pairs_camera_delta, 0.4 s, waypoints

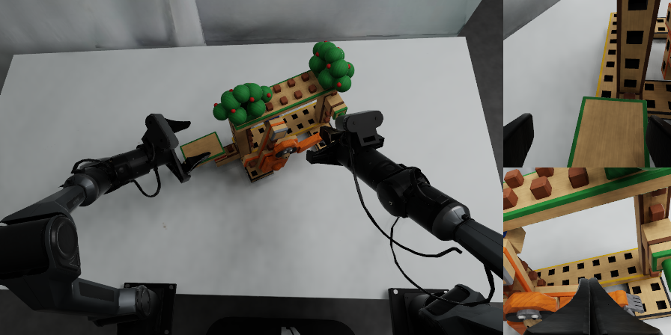R 151 -71 733, -40 -49 77, 92 -21 34, 0. L -134 -62 833, 72 -31 62, 54 81 -22, 82. Camera 869, -8 -37 -93

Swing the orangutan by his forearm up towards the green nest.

R: position x=-7 y=+4 z=+68 rotation rx=-1.7 ry=-2.2 rz=+5.4 | L: position x=-6 y=-8 z=-8 rotation rx=+4.9 ry=-11.6 rz=-6.5 grip=-76
